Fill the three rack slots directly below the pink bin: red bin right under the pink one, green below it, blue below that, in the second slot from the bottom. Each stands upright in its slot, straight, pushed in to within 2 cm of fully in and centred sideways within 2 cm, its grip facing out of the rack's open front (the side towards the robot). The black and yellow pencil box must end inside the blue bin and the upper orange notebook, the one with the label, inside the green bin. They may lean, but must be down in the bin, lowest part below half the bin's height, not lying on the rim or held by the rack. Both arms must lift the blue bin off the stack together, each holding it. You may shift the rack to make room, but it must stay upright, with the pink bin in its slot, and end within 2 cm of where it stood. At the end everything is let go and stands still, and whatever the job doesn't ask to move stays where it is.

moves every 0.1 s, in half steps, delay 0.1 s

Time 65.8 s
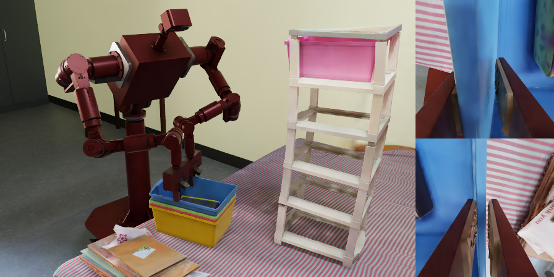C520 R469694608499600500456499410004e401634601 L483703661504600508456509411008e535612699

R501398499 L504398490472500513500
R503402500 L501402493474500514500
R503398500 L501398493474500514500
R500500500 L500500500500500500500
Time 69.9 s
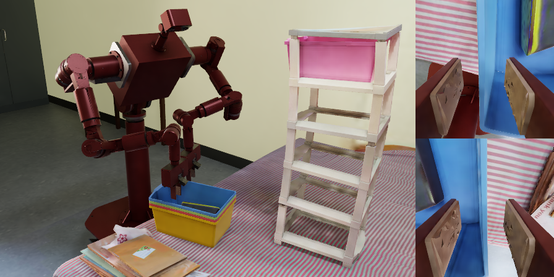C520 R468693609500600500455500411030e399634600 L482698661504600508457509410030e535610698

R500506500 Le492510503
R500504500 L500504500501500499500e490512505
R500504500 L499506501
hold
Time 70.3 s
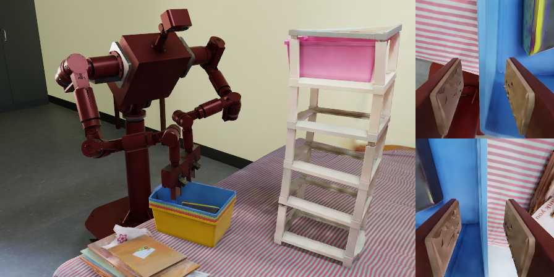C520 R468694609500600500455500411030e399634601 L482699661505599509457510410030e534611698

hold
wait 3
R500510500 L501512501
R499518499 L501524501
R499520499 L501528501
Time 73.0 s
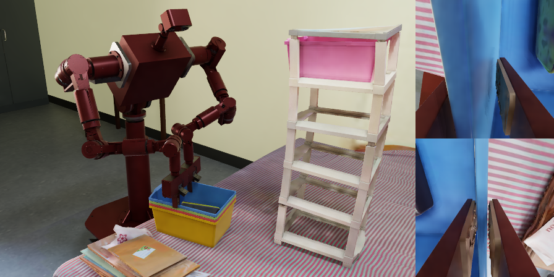C520 R468705609499600500456500410008e398636603 L482714662505599509457511410017e529619702

R504490498500502500494 L503490500500500500493
R505482497 L505482497
R504488498 L504488498
hold
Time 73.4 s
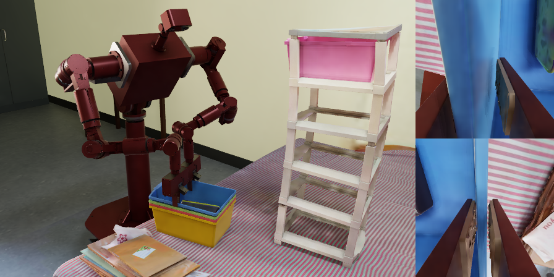C520 R468703608499600500456500410008e398636602 L483712661505599509456510411017e530618702

hold
hold
R503490497 L504490498
R507480495 L508480497
R507464495 L507466498
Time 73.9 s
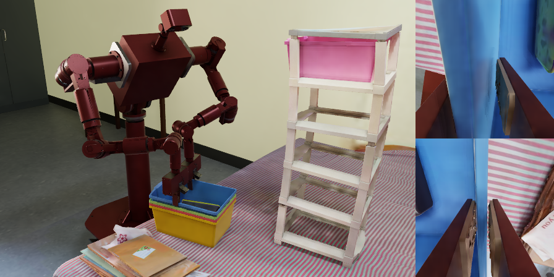C520 R469701608499600500456500410008e399635602 L483710661505599509456510411017e531617701

R505452497 L504454498
R503428500 L501428496489500506484
R501408499 L500406494477500511490
R503400497 L501400493474500511486
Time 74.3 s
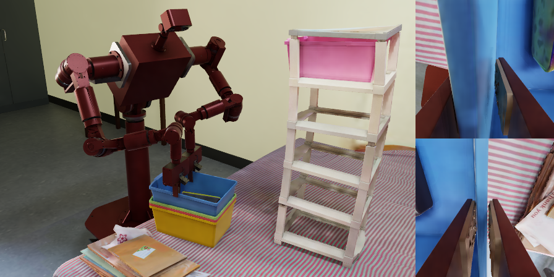C520 R469689608498600500456499410008e402632599 L483697661502600503456504410014e538614702

R503400500 L501402493472500513488
R503400500 L501402493472500513490
R504400498 L500400492474500514492
R504400498 L498400493474500514493
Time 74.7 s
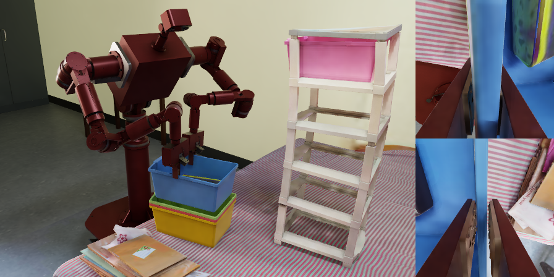C520 R470667608499600500456500410008e408626596 L483676660492598484457482411008e551610707

R501400499 L498400493472500513493
R500444500 L500446494485500505492
R501484499 L501486499
Le496508504
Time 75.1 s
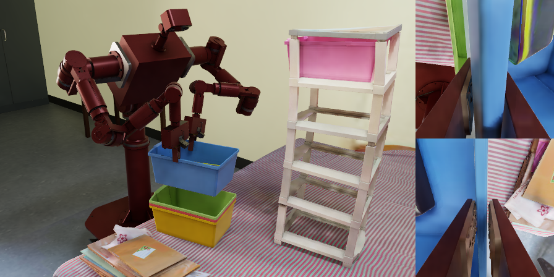C520 R470652608500600500456500410008e415620594 L483661658486594470459467415009e557607710

Le496510504
hold
hold
hold
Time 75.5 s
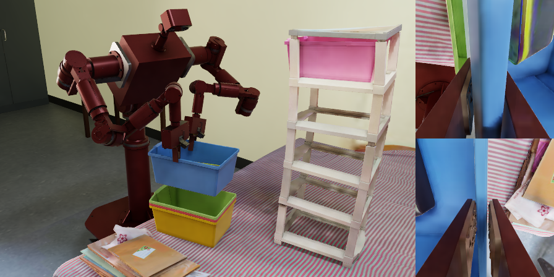C520 R470652608500600500456500410008e415620594 L483661658486594470459467415009e557608710

R500500500500500500519
R500500500500500500519
R500500500500500500507
hold
hold
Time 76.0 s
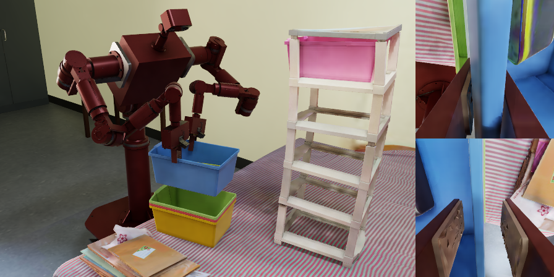C520 R470652608500600500455500411026e415619593 L483661659486594470459467415009e557608710

hold
R497454495
R495408488
R491396474
R485402465
R490446481e508458467
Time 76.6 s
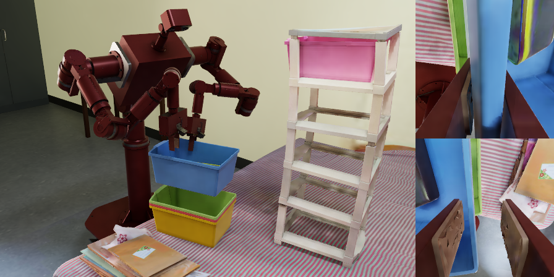C520 R468635604499600500455500411026e420612590 L483661659486594470459467415009e557608710

R498486493e499480480
R500498500
hold
hold
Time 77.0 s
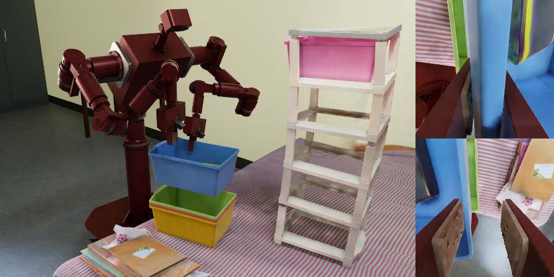C520 R467630602499600500455500411026e420607586 L483661659486594470459467415009e557608711

L507502501e506500505
L527508506503502500492e521500522
L559518512506504500492e540500542
L585524520507504501492e557500565
L602526527507504501492e565496583
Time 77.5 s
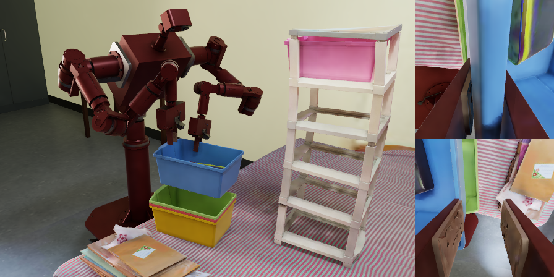C520 R467630602499600500455500411026e420607586 L494664661485595474456470415009e564608720

L618526536506506503492e571492601
L628524546504504501492e569486615
L630518552501504501492e562480623
L628512558e552474627
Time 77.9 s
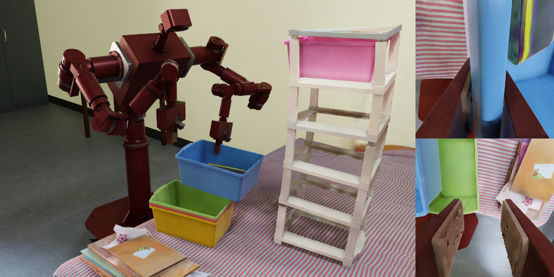C520 R467630602499600500455500411026e420607586 L516668669483596477452471417009e576606738

L619506562499502501492e538472623
L614500562496502499492e528468622
L601494558494500497492e519468608
L582492549494502497492e509470589
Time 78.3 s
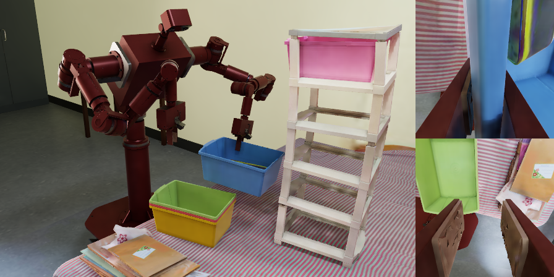C520 R467630602499600500455500411026e420607586 L541669681482595475450469419009e584600763

L560492538e503476565
L534496522e500486535
L513500509e501496514
hold
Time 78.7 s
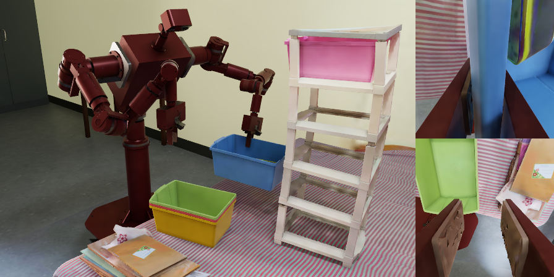C520 R467630602499600500455500411026e420607586 L552668688483595473449468420009e585596776

hold
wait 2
L510504495500500497492
L519508490
L514504494
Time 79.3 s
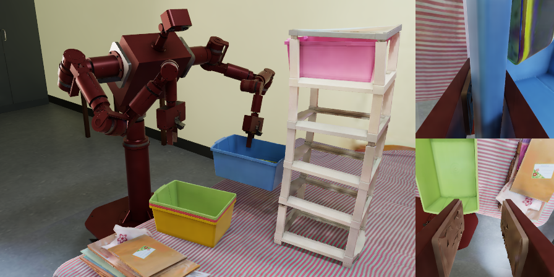C520 R467630602499600500455500411026e420607586 L554669687484595473448469420009e585596776

L512500492
L516500488e497512495
L518500486e495514493
L515500489
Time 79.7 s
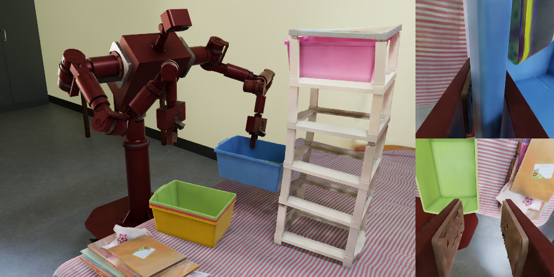C520 R467630602499600500455500411026e420607586 L557669685485595473448469420009e585596775

L510496492
L508490494
L508492494
L511498494
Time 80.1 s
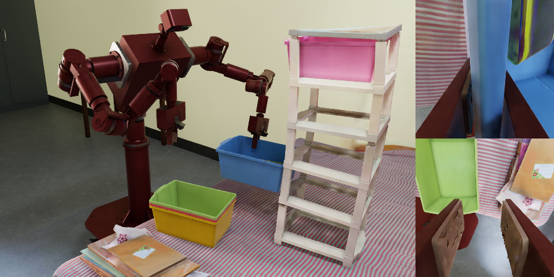C520 R467630602499600500455500411026e420607586 L559668684484595473448469420009e585597774

L511500494
L508500494e496512496
L507500493e496514496
L505500494
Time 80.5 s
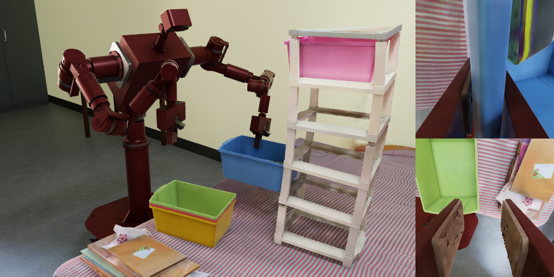C520 R467630602499600500455500411026e420607586 L562667682484595473448469420009e585597773

L507500495
L505500497
L505500497
L504500496
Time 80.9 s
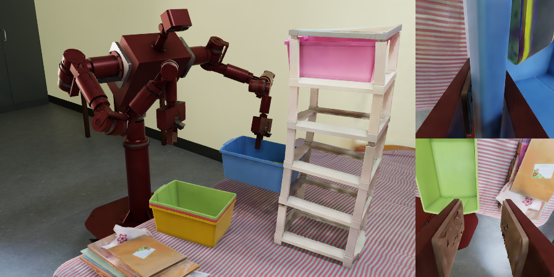C520 R467630602499600500455500411026e420607586 L563668682484595473448469420009e585598772

L504498496
L504498498
L504500498
L503500497
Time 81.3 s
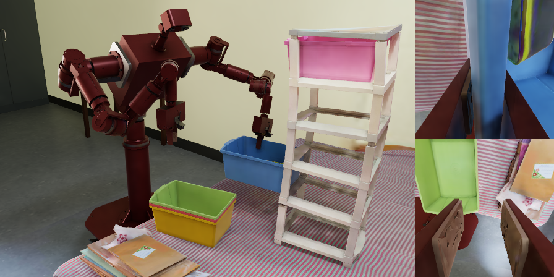C520 R467630602499600500455500411026e420607586 L564667681484595473448469420009e585598772

L503500497e497510497
L503500497e496512499
L501502499
L505500497
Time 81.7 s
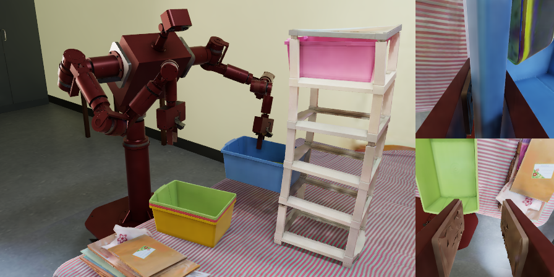C520 R467630602499600500455500411026e420607586 L564668680484595473448469420009e585599771

L504500498
L501498499
hold
hold
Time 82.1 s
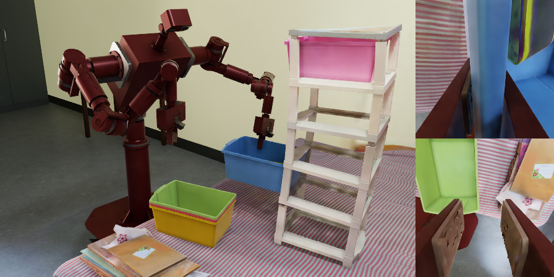C520 R467630602499600500455500411026e420607586 L565667680485595473448469420009e585599770

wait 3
L510498492501500501492
L519496488502500504492
L522496485
L522496485503498503492
L523496486
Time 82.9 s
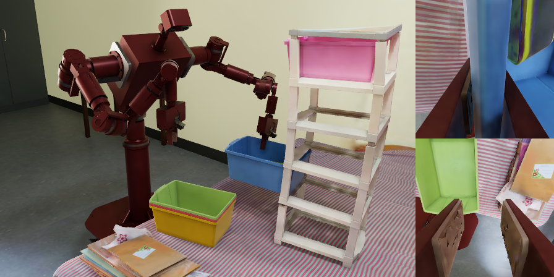C520 R467630602499600500455500411026e420607586 L569667678483595474449469420009e585598768

L525496485503500503492
L523496483
L518496486500500503492
L519500488
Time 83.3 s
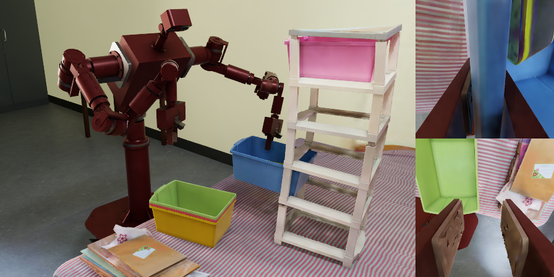C520 R467630602499600500455500411026e420607586 L574666674481595476450470419009e586597763

L523502486
L522500485
L523500486
L522502485
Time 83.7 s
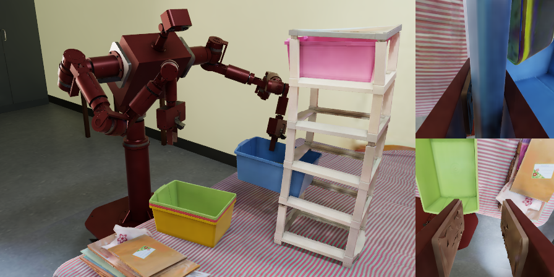C520 R467630602499600500455500411026e420607586 L579666671480595476450469419009e586596760

L522502485
L522500485501498501492
L523500483
L515502492
